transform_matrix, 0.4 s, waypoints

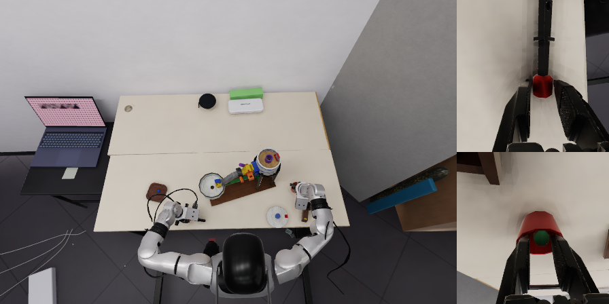R 338 -288 36, 30 -3 -95, 12 99 1, 23. L 214 236 14, -6 -27 -96, -99 17 1, 25. Camera 20 39 1116, 44 0 -90, -2 -100 -1
right matrix: -0.946 0.122 0.302 0.338 0.120 0.992 -0.027 -0.288 -0.303 0.010 -0.953 0.036; gripper: 0.023
left matrix: -0.160 -0.985 -0.058 0.214 -0.949 0.170 -0.265 0.236 0.271 0.012 -0.962 0.014; gripper: 0.025

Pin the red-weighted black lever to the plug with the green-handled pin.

right gripper: 0.002
left matrix: -0.161 -0.985 -0.057 0.214 -0.949 0.170 -0.264 0.236 0.270 0.012 -0.963 0.014; gripper: 0.006
